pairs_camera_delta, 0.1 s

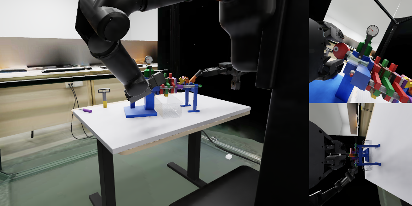R 247 -151 1036, -96 24 -14, 20 26 -95, 7. L -111 -103 993, -21 -25 94, 40 86 32, 64. Camera 313, 0 -96 -26

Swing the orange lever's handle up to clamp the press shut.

R: position x=-14 y=-14 z=-9 rotation rx=-0.1 ry=-0.2 rz=-0.4 grip=-1 | L: position x=+0 y=+0 z=+0 rotation rx=+0.0 ry=-0.1 rz=+0.1 grip=-3
